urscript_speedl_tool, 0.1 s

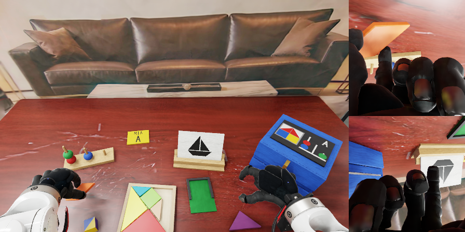R 201 531 260, -66 74 11, -27 -10 -96, 54, tips -67 -122 167, -37 -183 168, -30 -151 102, -14 -149 95, -3 -130 70. L -285 555 269, 36 90 24, -66 7 75, 28, tips -25 134 202, -10 164 190, -1 133 118, 2 131 100, 14 126 83. Camera 616, 0 68 73, 100 0 0

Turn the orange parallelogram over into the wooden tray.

speedl(in_tool([-0.106, 0.029, 0.076, -0.37, -0.33, -0.14]), a=5) # right
rq_move(107) # right
set_thumb([0.000, 0.000, 0.000]) # right
set_index([0.000, 0.000, 0.000]) # right
set_middle([0.000, 0.000, 0.000]) # right
set_ring([0.000, 0.000, 0.000]) # right
set_little([0.000, 0.000, 0.000]) # right
speedl(in_tool([-0.064, -0.065, 0.009, 0.09, -0.59, 0.04]), a=5) # left
rq_move(223) # left
set_thumb([0.000, 0.000, 0.000]) # left
set_index([0.000, 0.000, 0.000]) # left
set_middle([0.000, 0.000, 0.000]) # left
set_ring([0.000, 0.000, 0.000]) # left
set_little([0.000, 0.000, 0.000]) # left
